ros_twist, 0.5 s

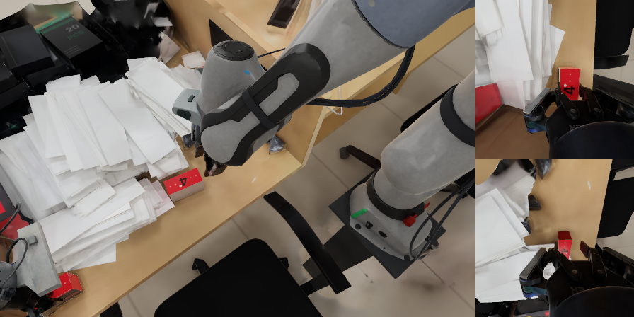R 334 -133 102, 3 25 -97, -99 17 1, 58. L 291 306 46, -2 -10 -100, -100 5 2, 43. Camera -7 18 810, 38 -29 -88, -59 -80 1

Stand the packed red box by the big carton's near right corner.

right_twist: {linear: {x: 0.001, y: 0.003, z: -0.003}, angular: {x: 0.01, y: 0.01, z: 0.00}}
right_gripper: {position: 0.058}
left_twist: {linear: {x: -0.001, y: 0.000, z: -0.001}, angular: {x: 0.00, y: 0.00, z: 0.00}}
left_gripper: {position: 0.043}
